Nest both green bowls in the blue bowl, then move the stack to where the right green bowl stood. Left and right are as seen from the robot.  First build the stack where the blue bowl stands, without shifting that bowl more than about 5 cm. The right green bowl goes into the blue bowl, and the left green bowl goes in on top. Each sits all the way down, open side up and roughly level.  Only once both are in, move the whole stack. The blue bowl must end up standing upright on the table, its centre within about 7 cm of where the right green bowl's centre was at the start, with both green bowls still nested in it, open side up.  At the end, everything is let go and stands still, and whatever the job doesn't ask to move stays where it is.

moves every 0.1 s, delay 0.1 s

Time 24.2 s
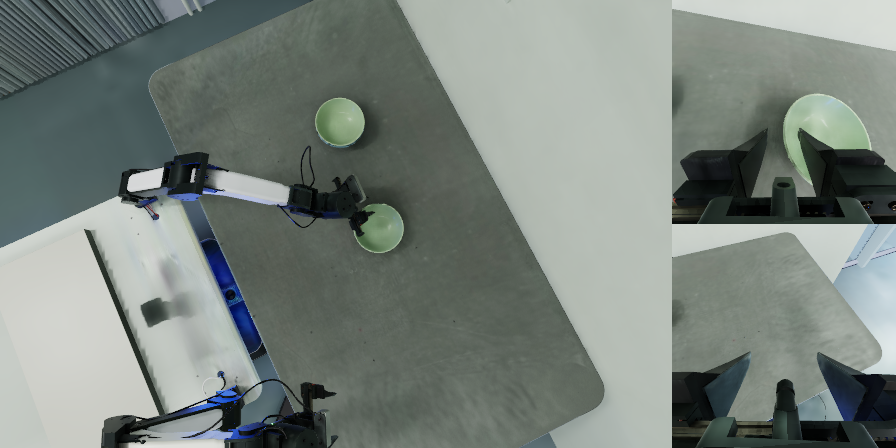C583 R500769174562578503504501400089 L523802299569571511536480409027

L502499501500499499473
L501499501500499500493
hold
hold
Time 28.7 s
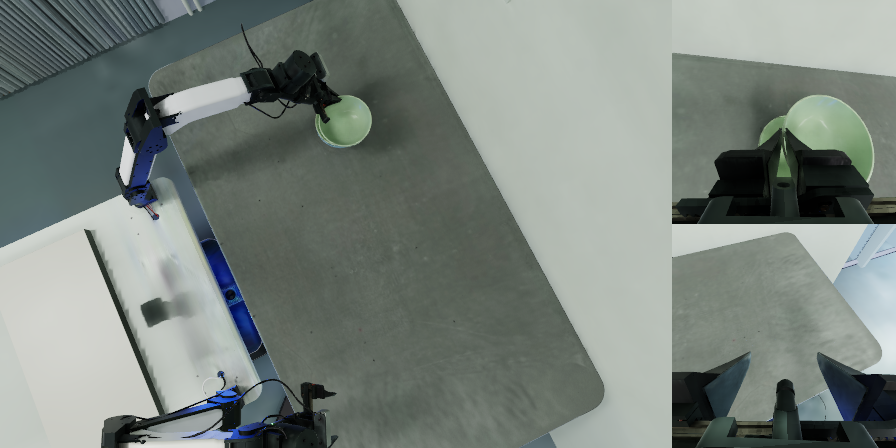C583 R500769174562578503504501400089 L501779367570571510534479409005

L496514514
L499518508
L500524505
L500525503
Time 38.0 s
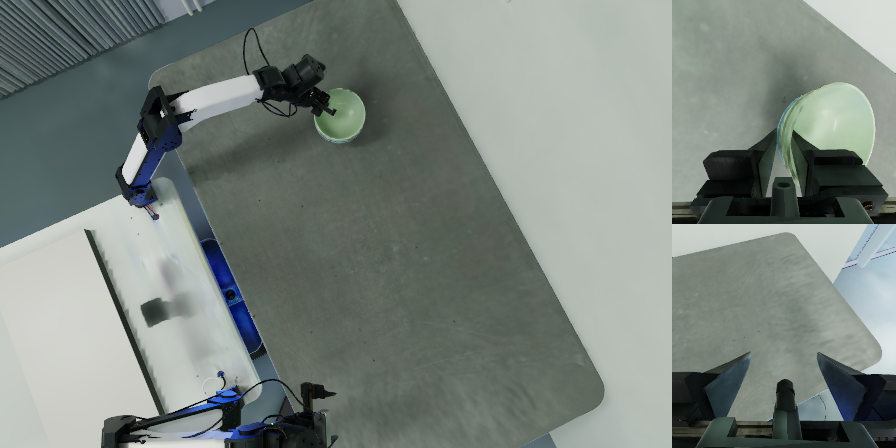C583 R500769174562578503504501400089 L492793366545588514573473438017

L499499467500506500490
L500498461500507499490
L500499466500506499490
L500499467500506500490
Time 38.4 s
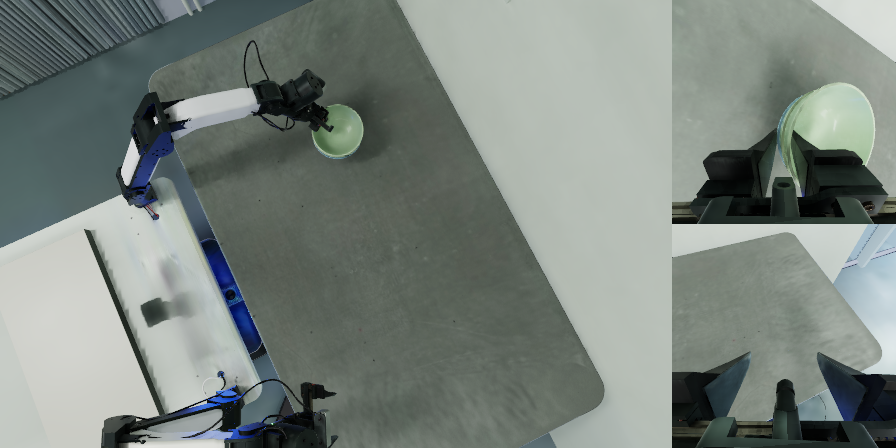C583 R500769174562578503504501400089 L492792353546588510568473432017

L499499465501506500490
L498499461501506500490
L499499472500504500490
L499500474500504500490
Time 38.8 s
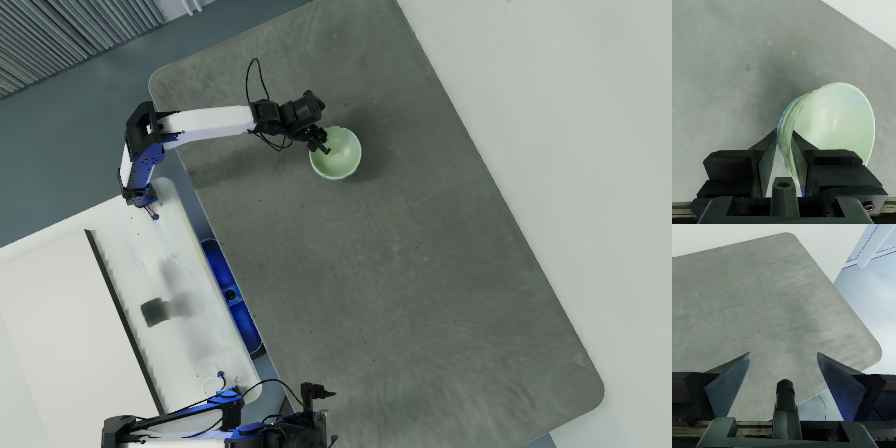C583 R500769174562578503504501400089 L491792340547588506562473426017

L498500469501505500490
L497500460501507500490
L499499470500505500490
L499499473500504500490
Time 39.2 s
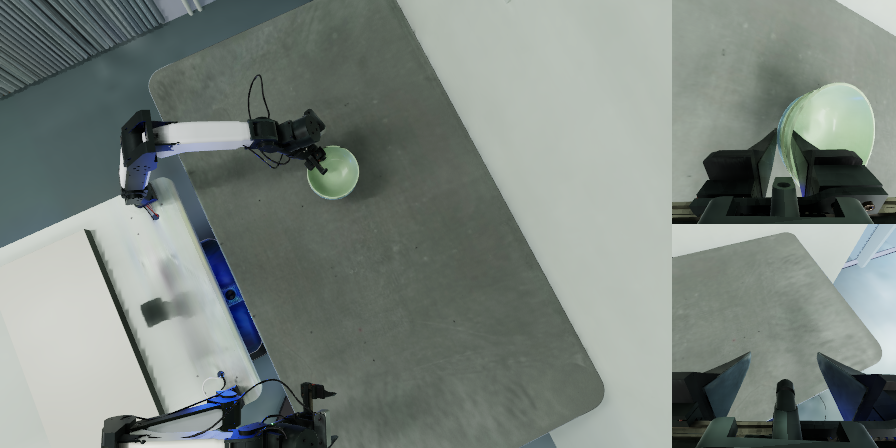C583 R500769174562578503504501400089 L490792328547588502555472421017

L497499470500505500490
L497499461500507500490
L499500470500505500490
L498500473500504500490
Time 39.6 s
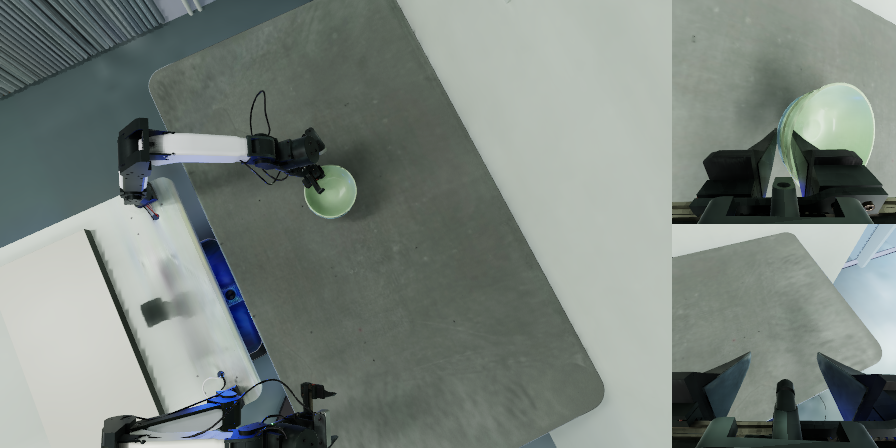C583 R500769174562578503504501400089 L490791316547588498549472417017

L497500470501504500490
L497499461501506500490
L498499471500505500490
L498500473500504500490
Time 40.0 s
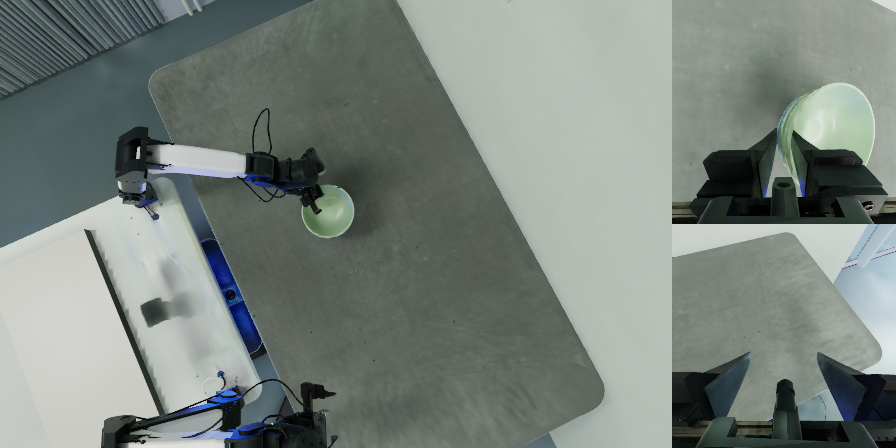C583 R500769174562578503504501400089 L489791303547588495542472414017

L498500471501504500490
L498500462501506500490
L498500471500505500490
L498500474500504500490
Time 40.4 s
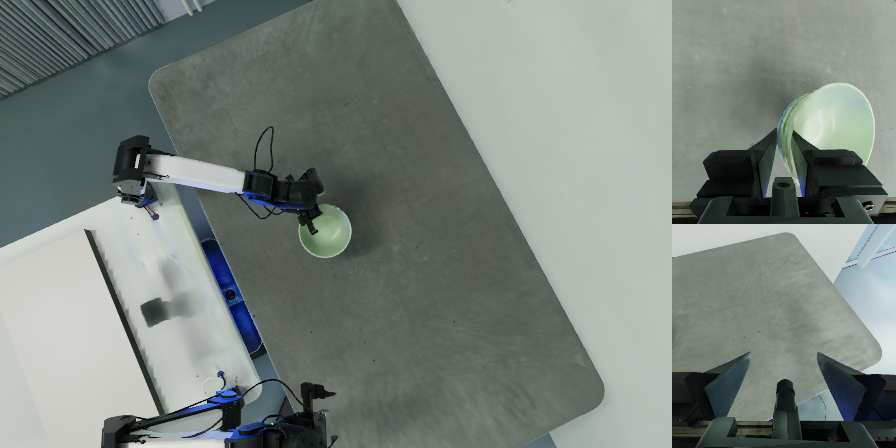C583 R500769174562578503504501400089 L488791291547588491536472411017

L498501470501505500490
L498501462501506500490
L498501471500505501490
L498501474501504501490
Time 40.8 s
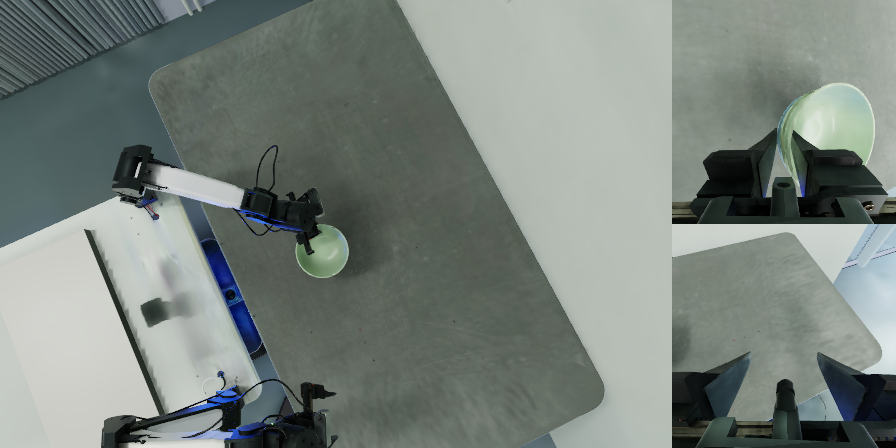C583 R500769174562578503504501400089 L488790279546588487529472408017

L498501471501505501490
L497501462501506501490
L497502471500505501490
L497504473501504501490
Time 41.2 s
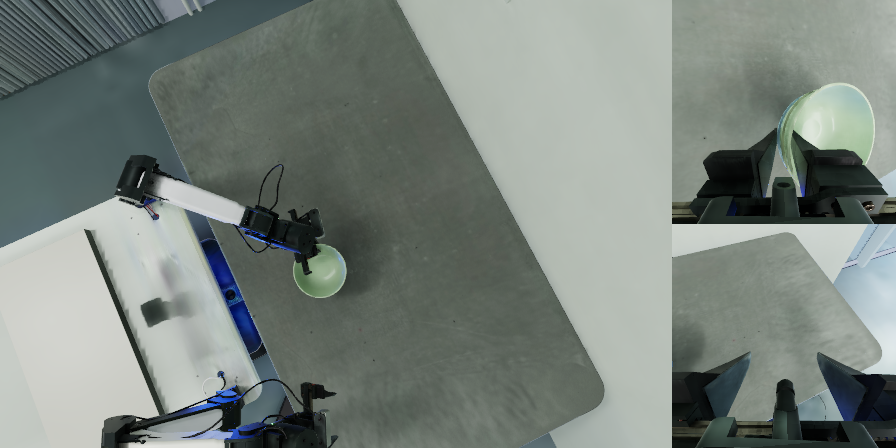C583 R500769174562578503504501400089 L487790267545588484522472407017

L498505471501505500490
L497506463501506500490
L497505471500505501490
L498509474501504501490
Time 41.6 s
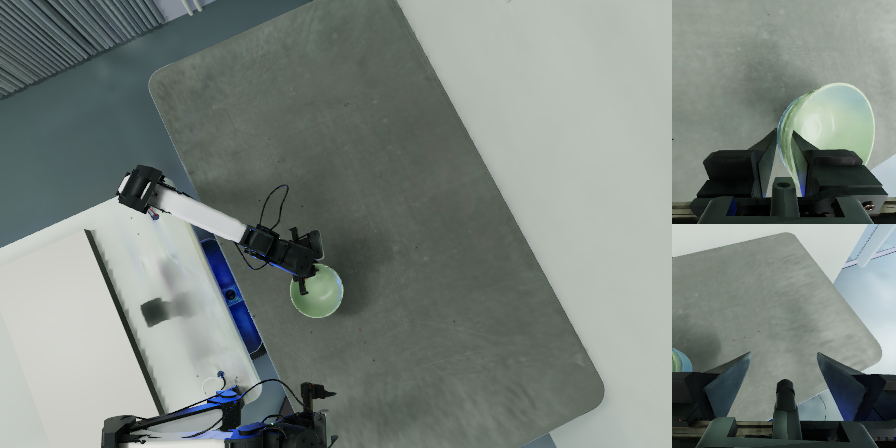C583 R500769174562578503504501400089 L486792255544588480514472405017

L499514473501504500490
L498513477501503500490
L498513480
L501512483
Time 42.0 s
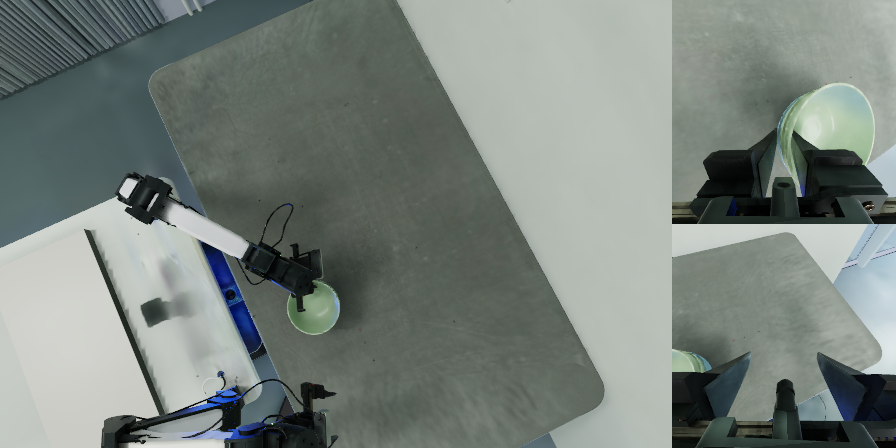C583 R500769174562578503504501400089 L485796246542588479510472405017

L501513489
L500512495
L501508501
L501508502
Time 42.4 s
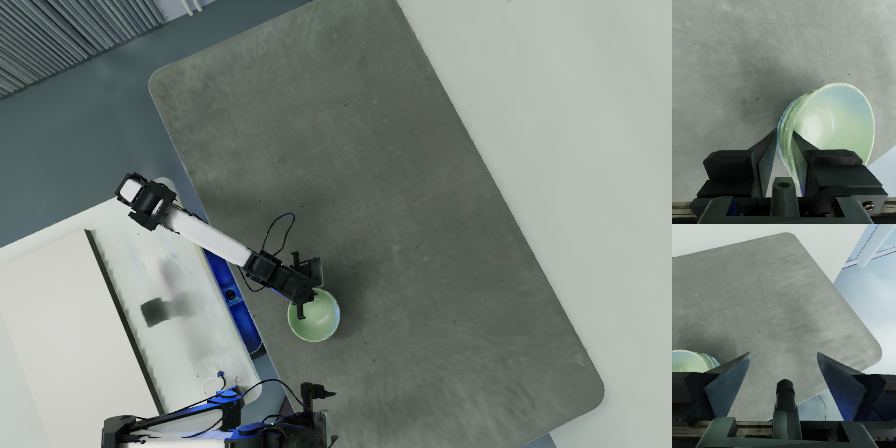C583 R500769174562578503504501400089 L486799243543588478510472405017

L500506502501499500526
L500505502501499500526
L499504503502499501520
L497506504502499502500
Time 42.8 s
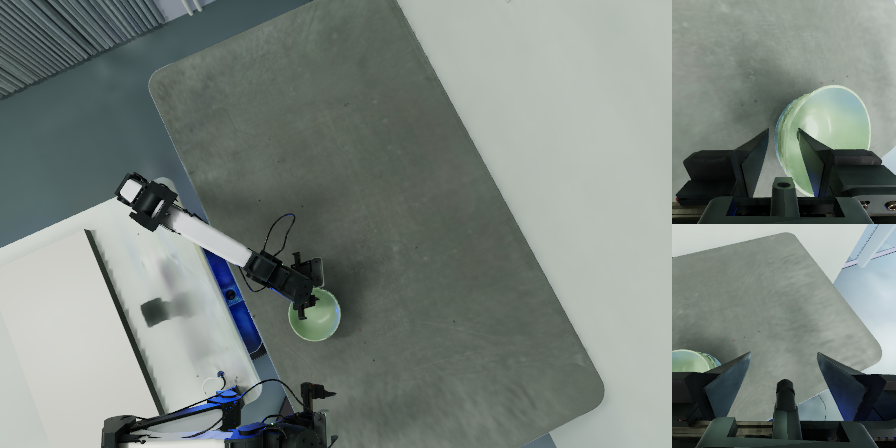C583 R500769174562578503504501400089 L487799242544587478510471405041

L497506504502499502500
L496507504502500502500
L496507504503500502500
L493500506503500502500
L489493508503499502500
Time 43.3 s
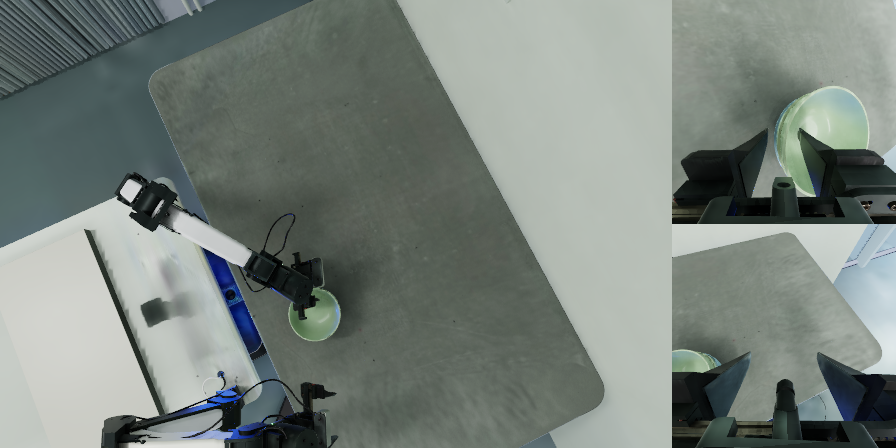C583 R500769174562578503504501400089 L486799242544587478510470405041

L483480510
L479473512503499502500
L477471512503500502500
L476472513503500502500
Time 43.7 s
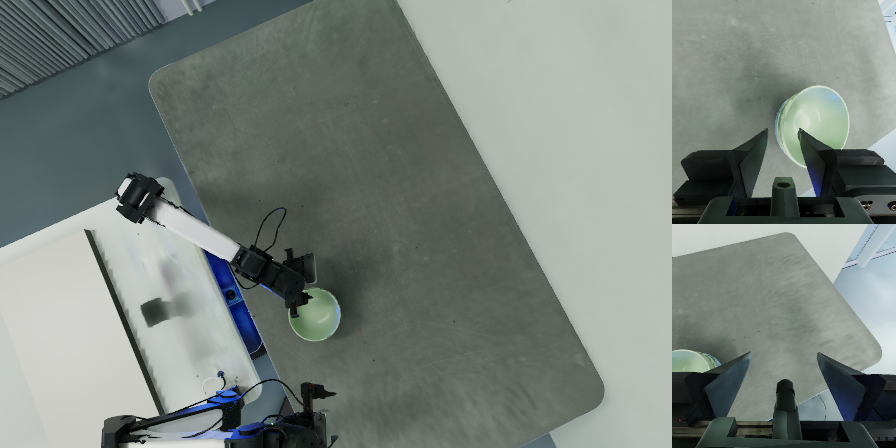C583 R500769174562578503504501400089 L481787245545586477510470405041

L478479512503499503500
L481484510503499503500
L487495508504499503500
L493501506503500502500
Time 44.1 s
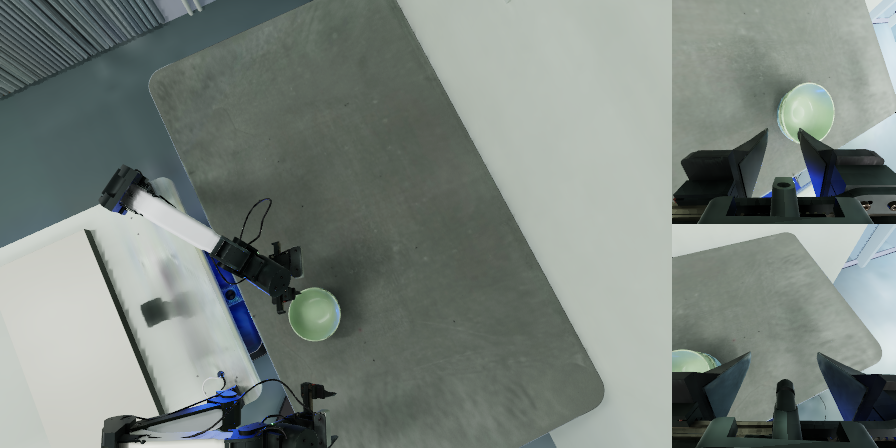C583 R500769174562578503504501400089 L476778247544587477510470405041

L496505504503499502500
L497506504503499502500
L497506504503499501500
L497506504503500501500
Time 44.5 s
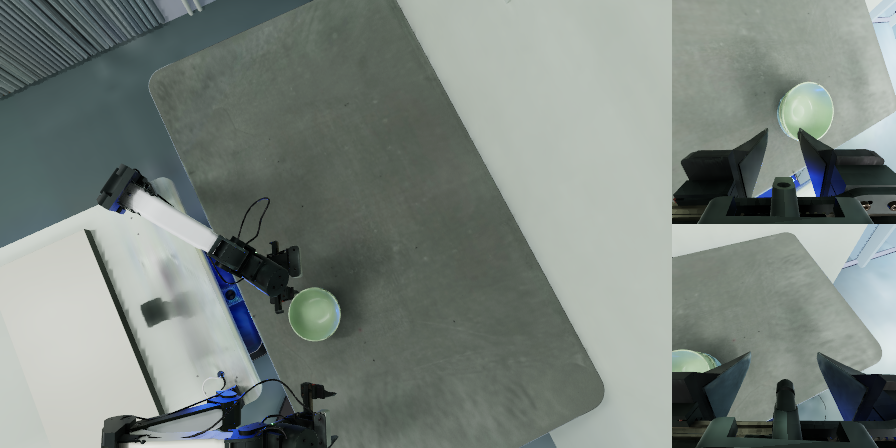C583 R500769174562578503504501400089 L476778247544587477510470405041

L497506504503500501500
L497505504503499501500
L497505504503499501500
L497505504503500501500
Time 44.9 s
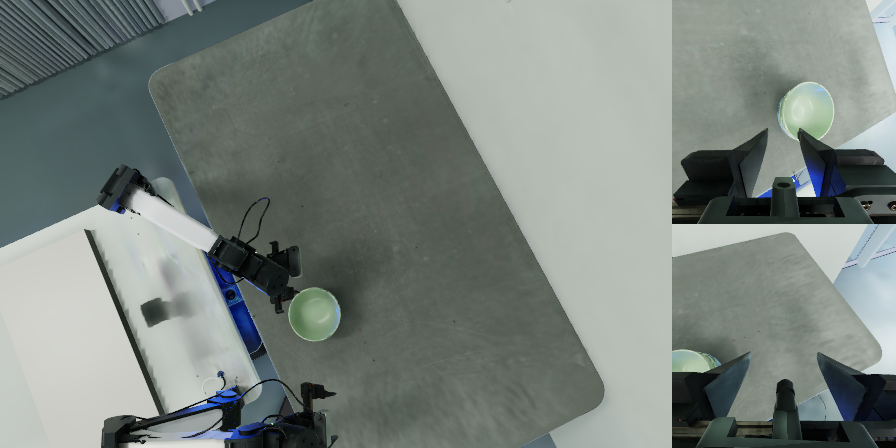C583 R500769174562578503504501400089 L476778247544587478510470405041

L497505503
L497505503
L497505503
L497505503
L497505503
L497504503
L498503503
L499503502
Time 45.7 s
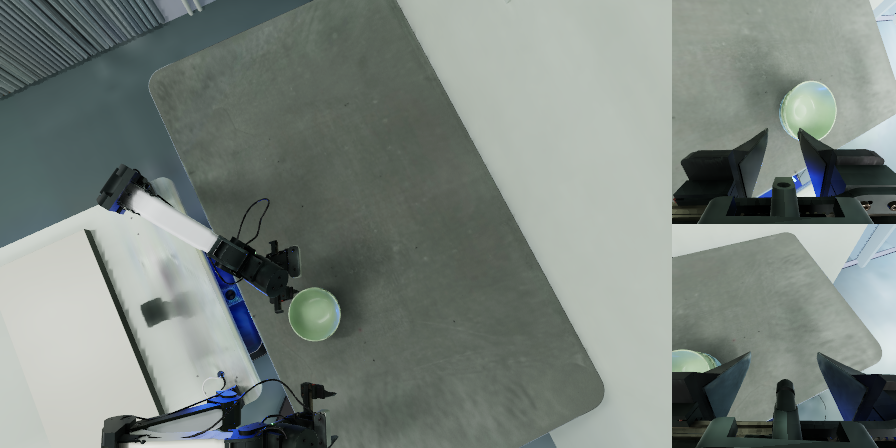C583 R500769174562578503504501400089 L475778248544588479510472405041

L499502501
L499502501
L499502501
L499502501
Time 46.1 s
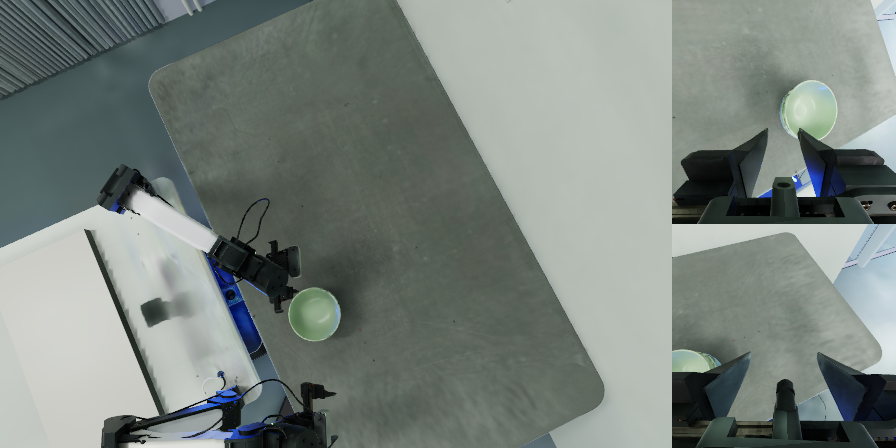C583 R500769174562578503504501400089 L475779248543588479510472405041

L499502501
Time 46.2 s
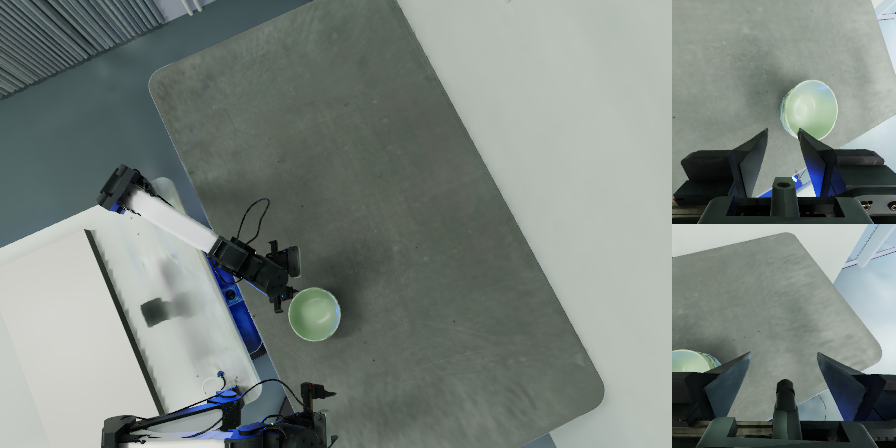C583 R500769174562578503504501400089 L475779248543588479510472405041

done
